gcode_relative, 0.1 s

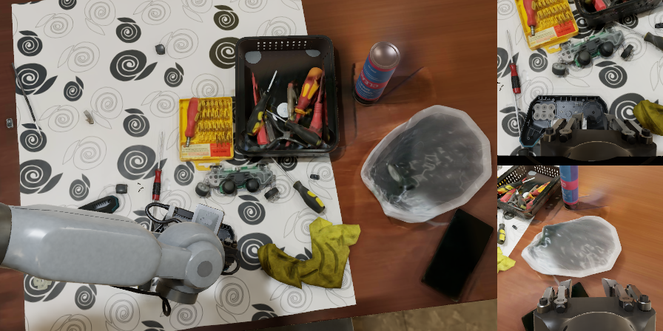R 296 -461 174, 53 19 -83, 36 -93 2, 48. L 337 28 55, 25 -12 -96, -43 -90 0, 32. Camera 164 -5 1172, 26 -4 -96, -14 -99 0

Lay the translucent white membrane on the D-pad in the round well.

T1 G91 G1 X0.0 Y0.0 Z0.0 A0.0 B0.0 C0.0 S47.5
T2 G91 G1 X0.5 Y-0.7 Z3.6 A-0.1 B-0.2 C0.0 S32.3
